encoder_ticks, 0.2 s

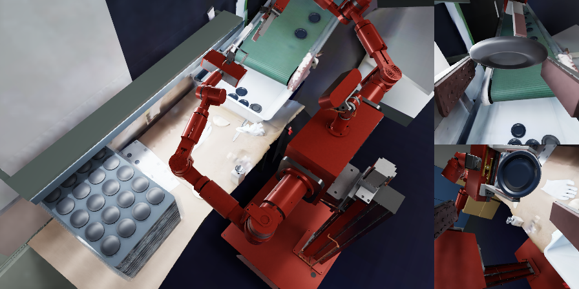R joints 13 60 17 -40 140 97 -7, 477 -213 477, -7 87 -48, 53 -38 -76, 93. L joints -4 90 -13 -71 -105 23 28, 507 -129 428, 23 -96 -15, -96 -19 -22, 66. Camera -89 661 1281, 36 -40 -85, -74 -67 0
2191,2730,2246,1593,3642,3154,1973,93,2001,3073,1898,1246,857,2312,2365,66

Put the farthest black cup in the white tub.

2180,2724,2243,1563,3643,3131,1981,94,1967,3062,1940,1215,888,2301,2293,54
